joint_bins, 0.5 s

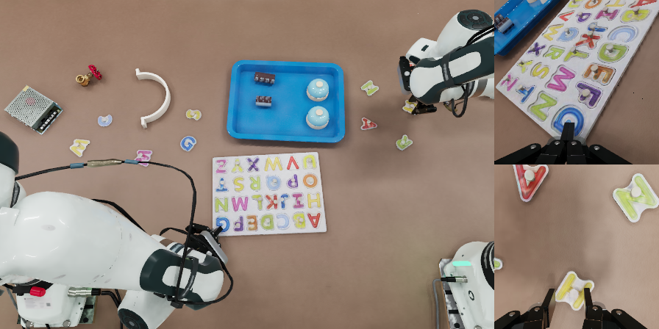R joints 20 18 -8 -141 5 159 -85, 462 -428 24, -1 0 -100, 100 6 -1, 36. L joints -105 18 10 -154 107 139 -139, 90 133 22, 62 -36 -70, -74 -57 -36, 0. Camera -110 23 1043, 35 3 -93, 1 -100 -3

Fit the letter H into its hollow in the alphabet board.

127 128 129 128 127 128 128 92 128 128 128 128 128 128 128 1
